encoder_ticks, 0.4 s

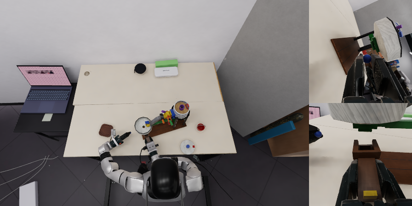R joints -38 -6 77 -5 35 9 -68, 270 95 68, 93 35 -15, 35 -93 3, 23. L joints -29 56 -13 50 -71 51 -80, 298 218 87, 57 -82 -1, -29 -21 93, 13. Camera 20 39 1116, 44 0 -90, -2 -100 -1
1618,1981,2924,1986,2452,2152,1277,23,1717,2683,1901,2619,1240,2628,1141,13

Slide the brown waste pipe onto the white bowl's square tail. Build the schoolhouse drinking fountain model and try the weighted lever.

1615,1983,2923,1982,2450,2146,1280,11,1717,2683,1901,2619,1240,2628,1141,0
